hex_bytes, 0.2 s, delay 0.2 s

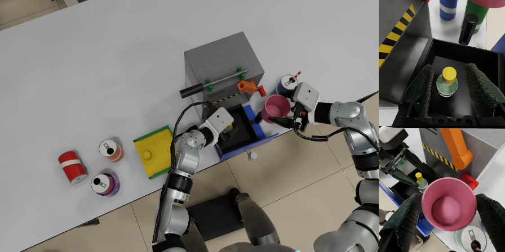R 233 688 264, -73 58 35, 43 0 90, 66. L 116 781 245, 65 56 51, 61 0 -79, 37. Camera 869, 0 96 29, 100 0 0

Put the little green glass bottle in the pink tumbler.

800800800800800800A857F87F87FF7F27F67ECFFF
